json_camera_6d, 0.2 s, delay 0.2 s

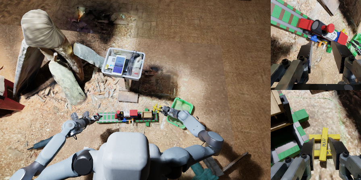R 235 189 1516, -56 -9 82, 45 -86 22, 25. L -284 224 1265, 49 -7 87, 68 -59 -43, 30. Camera 1568, 0 -40 -92
{"right": {"position": [0.235, 0.189, 1.516], "rotation": [-0.692, -0.495, -0.525, 0.454, -0.864, 0.215], "gripper": 0.025}, "left": {"position": [-0.284, 0.224, 1.265], "rotation": [-0.542, -0.804, 0.244, 0.680, -0.591, -0.434], "gripper": 0.030}}

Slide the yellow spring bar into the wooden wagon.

{"right": {"position": [0.253, 0.200, 1.545], "rotation": [-0.629, -0.600, -0.495, 0.546, -0.794, 0.269], "gripper": 0.023}, "left": {"position": [-0.284, 0.224, 1.265], "rotation": [-0.542, -0.804, 0.244, 0.680, -0.591, -0.434], "gripper": 0.031}}
